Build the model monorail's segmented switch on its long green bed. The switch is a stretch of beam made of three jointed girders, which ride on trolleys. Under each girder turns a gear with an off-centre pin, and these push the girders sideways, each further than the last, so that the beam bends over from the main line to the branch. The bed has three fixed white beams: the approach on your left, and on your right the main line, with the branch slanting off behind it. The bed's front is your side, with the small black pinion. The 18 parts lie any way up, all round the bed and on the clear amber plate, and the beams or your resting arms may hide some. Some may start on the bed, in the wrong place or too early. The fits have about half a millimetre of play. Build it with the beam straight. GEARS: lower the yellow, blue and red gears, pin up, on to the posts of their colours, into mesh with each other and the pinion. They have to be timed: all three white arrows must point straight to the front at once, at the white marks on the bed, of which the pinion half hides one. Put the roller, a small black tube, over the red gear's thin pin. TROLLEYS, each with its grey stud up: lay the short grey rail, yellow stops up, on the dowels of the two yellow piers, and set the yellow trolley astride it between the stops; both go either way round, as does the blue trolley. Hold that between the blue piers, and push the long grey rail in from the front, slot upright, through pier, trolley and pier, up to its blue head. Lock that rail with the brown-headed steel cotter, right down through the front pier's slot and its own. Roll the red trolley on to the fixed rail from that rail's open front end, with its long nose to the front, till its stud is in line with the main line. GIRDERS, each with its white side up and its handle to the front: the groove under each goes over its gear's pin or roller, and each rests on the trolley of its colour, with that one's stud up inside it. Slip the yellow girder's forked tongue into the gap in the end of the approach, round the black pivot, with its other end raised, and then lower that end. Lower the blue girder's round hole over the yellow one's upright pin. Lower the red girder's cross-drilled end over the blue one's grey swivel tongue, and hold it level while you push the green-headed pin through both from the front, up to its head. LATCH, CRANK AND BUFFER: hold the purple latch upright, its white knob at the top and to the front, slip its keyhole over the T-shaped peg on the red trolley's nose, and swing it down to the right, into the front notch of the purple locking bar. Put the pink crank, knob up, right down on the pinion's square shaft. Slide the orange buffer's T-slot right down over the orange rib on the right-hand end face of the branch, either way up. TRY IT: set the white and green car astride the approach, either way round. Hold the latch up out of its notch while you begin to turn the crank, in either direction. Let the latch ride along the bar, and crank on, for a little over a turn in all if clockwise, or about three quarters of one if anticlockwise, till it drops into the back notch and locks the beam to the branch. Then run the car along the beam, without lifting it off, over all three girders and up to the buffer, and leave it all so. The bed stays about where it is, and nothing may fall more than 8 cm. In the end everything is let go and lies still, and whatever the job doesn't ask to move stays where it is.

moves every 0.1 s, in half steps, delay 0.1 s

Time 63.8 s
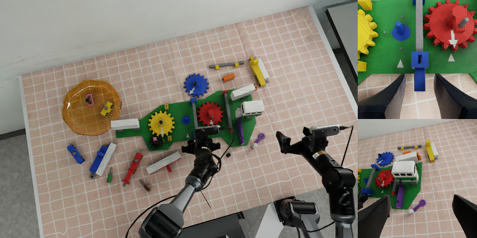C575 R590732301480569570598513515090 L518782305495587550600500509041

L498512501
L498512501
L498510501
L498506499500500500460
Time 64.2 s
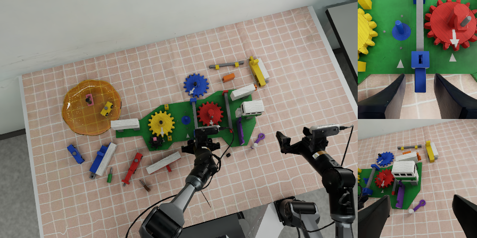C575 R590732301480569570598513515090 L518783305495587549600501509041

L500502500500500500460
L500500500500500500474
L498502499500500500484
L498500499500500500484
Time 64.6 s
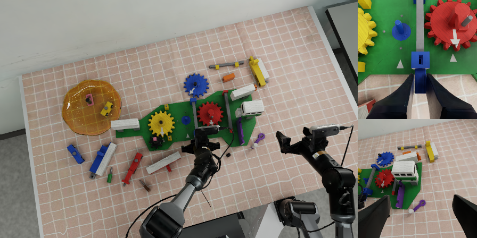C575 R590732301480569570598513515090 L518783305495587550600501509016

L499500498500500500484
L499502498
L498502499
L500502500
L501500498
L501498496
L504496493
L506496487
L503498482
L503498482
L504498478
L503498472
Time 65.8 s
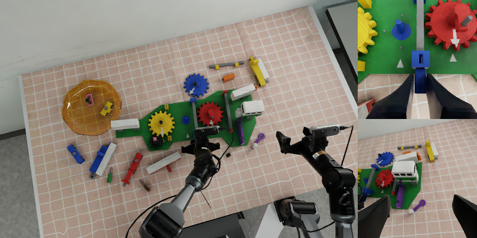C575 R590732301480569570598513515090 L518783304495586550600500510016

L503498474
L502498476
L502498476
L504498478
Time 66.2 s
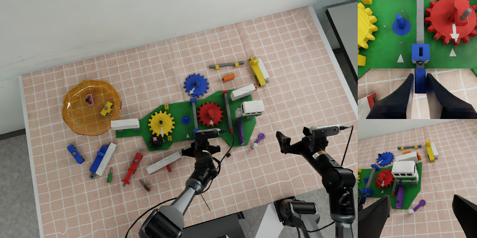C575 R590732301480569570598513515090 L518783301495586550600500510016

L504498478
L502498476
L502498478
L502498478
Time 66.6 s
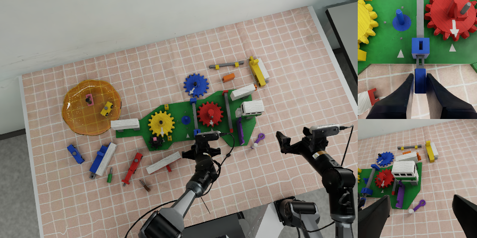C575 R590732301480569570598513515090 L518783299495586550600500510016

L502498476
L504498478
L504498478
L502498476
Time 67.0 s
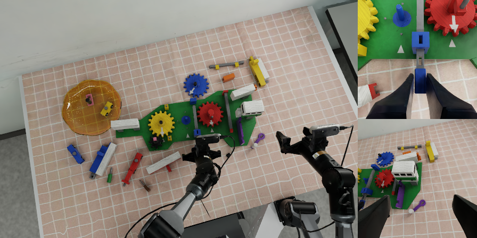C575 R590732301480569570598513515090 L519783297495586550600500510016

L502498478
L502498478
L502498476
L502498478
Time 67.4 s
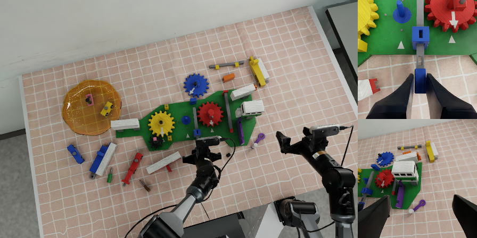C575 R590732301480569570598513515090 L519783294495586550600500510016

L502498478
L502498476
L502498478
L502498478
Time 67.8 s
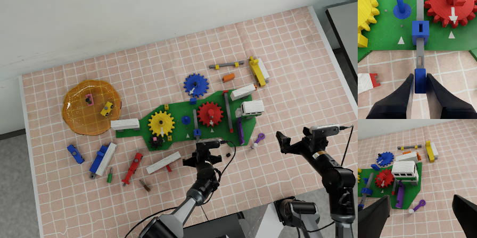C575 R590732301480569570598513515090 L519784292495586550600500510016

L502498478
L501498480
L502498478
L502498476
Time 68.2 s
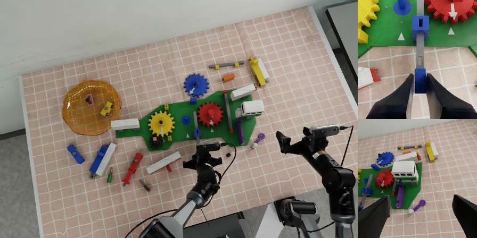C575 R590732301480569570598513515090 L519784290495586550600500510016

L502498478
L502498478
L502498476
L502498478
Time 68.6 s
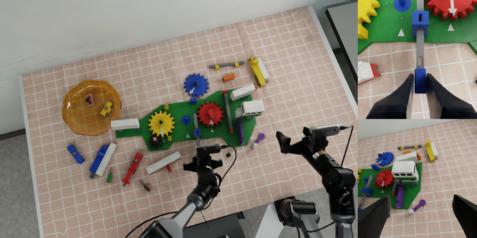C575 R590732301480569570598513515090 L520784288495586550600500510016

L502498476
L503498474
L502498478
L504498478
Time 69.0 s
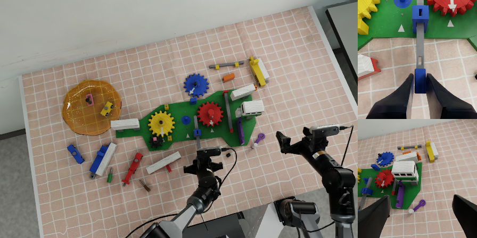C575 R590732301480569570598513515090 L520784285495586550600500510016

L504498476
L504498476
L504498476
L503498474
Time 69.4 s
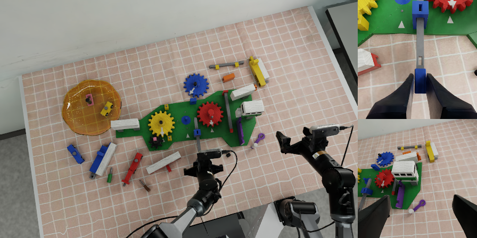C575 R590732301480569570598513515090 L520784284495586550599499510016

L502498476
L504498476
L504498476
L504498478
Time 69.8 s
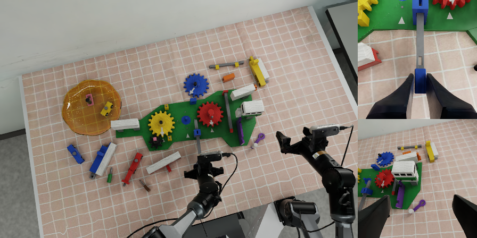C575 R590732301480569570598513515090 L520784281495586550599499510016

L502498476
L503498474
L502498476
L502498478
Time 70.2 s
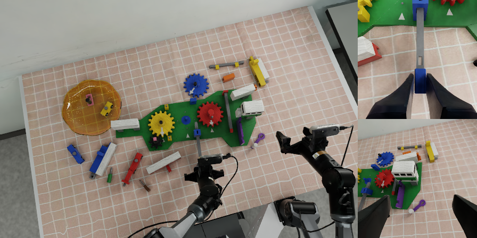C575 R590732301480569570598513515090 L521784279496586550599499510016

L502500476
L504500478
L502498476
L503498474
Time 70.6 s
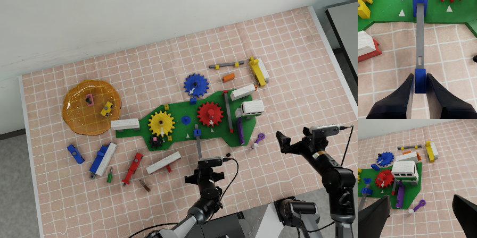C575 R590732301480569570598513515090 L521784277495586550599499510016

L502498476
L502498478
L502500476
L502500478
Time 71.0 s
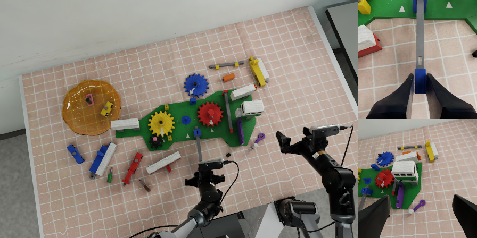C575 R590732301480569570598513515090 L521784274495586550599499510016

L502498478
L502498476
L502498478
L502498476
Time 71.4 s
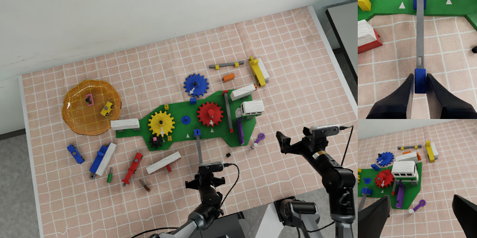C575 R590732301480569570598513515090 L522784272495586550599499510016

L502500476
L502500478
L502498478
L500498475
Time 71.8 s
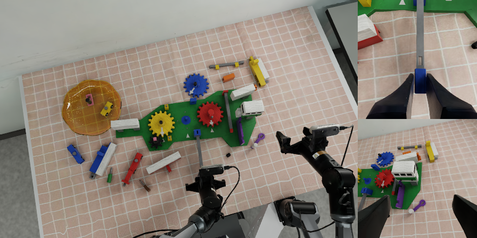C575 R590732301480569570598513515090 L522784270495586550599499510016

L502500478
L502500476
L500500475
L500498477
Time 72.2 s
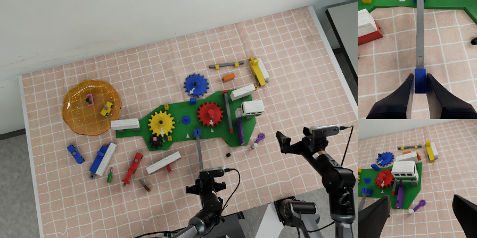C575 R590732301480569570598513515090 L522784268495586550599499510016

L502498478
L502498476
L502498478
L500496485
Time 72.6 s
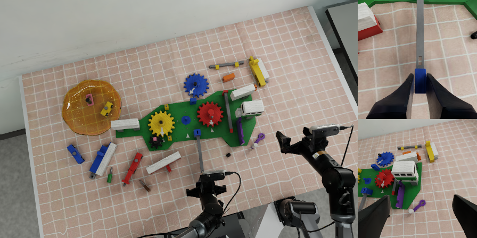C575 R590732301480569570598513515090 L523784265496586550600500509016

L496496491
L496494493
L495494495
L495494495
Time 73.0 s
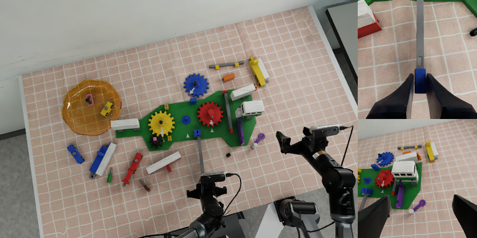C575 R590732301480569570598513515090 L523784264496586550600500509016

L495496495
L495498497
hold
hold
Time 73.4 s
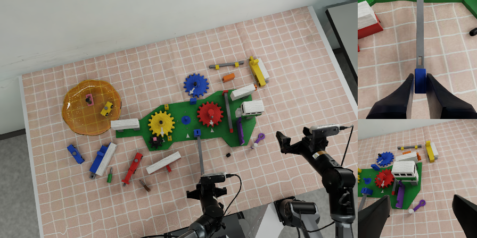C575 R590732301480569570598513515090 L522784264495586550600500509016

hold
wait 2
L505500481500504500490
L509498461499510502490
L513506454498518501490
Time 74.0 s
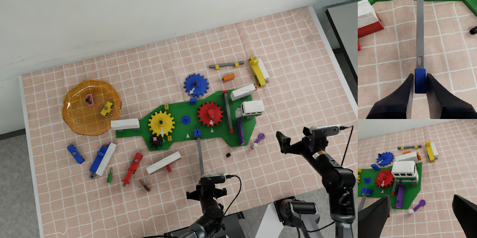C575 R590732301480569570598513515090 L523784262496586550600501508016

L513516458498522501490
L509526475498516499490
L511530489501512498490
L511522499501506496490
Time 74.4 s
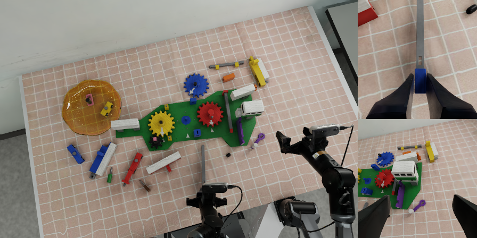C575 R590732301480569570598513515090 L523786255499587550600502499016

L508516500
L506510500
L506508500
L506508502
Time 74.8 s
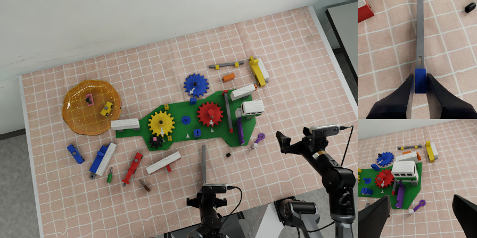C575 R590732301480569570598513515090 L524787255500587550600501499016

L506508502
L504508501
L504504501
hold
hold
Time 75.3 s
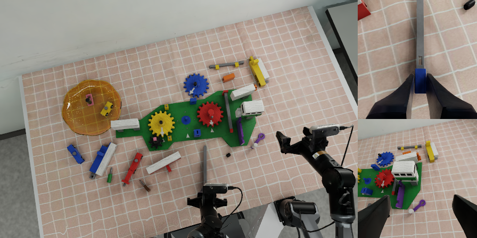C575 R590732301480569570598513515090 L524788255501587550600501497016

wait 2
L499504502
L499508502
L499510502
L496512501
L494514500
